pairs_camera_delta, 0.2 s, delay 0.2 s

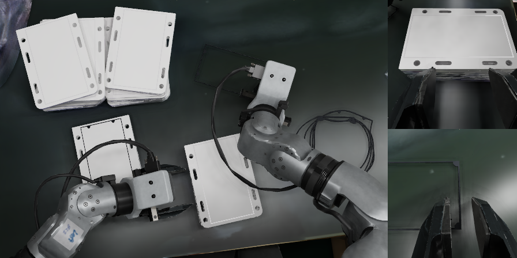R 136 -73 873, 20 -51 83, 96 28 -5, 20. L -18 98 795, 82 -8 56, 21 96 -18, 51. Camera 869, 0 -16 -99

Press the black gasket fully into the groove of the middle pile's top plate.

R: position x=+3 y=-8 z=-8 rotation rx=+2.0 ry=+0.5 rz=+0.4 grip=+1 | L: position x=+0 y=+0 z=+0 rotation rx=-0.1 ry=+0.0 rz=+0.0 grip=-1
